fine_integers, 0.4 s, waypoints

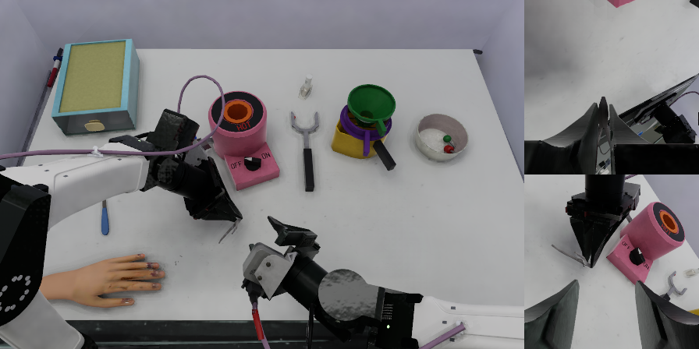R 188 11 151, 69 71 -14, 65 -52 56, 50. L 272 65 54, 8 -60 -80, 32 -74 59, 8. Camera -35 16 727, 51 -1 -86, -1 -100 1
18834,1096,15131,-17377,-14690,-19644,4955,27188,6536,5437,24555,4380,-330,769

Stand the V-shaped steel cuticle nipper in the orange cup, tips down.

17349,2676,15611,-16542,-14334,-20464,5620,27508,4674,6256,23249,6197,-2089,0
